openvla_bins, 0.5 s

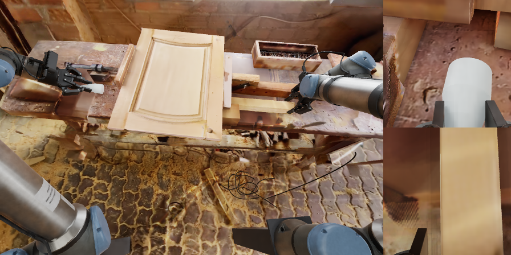R 444 -98 890, -42 40 82, 6 -88 47, 62. L -437 -174 822, 71 18 68, 14 91 -39, 32. Camera 761, 4 -46 -89

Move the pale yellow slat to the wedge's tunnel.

105 127 130 128 128 128 180 118 129 126 132 88 149 1
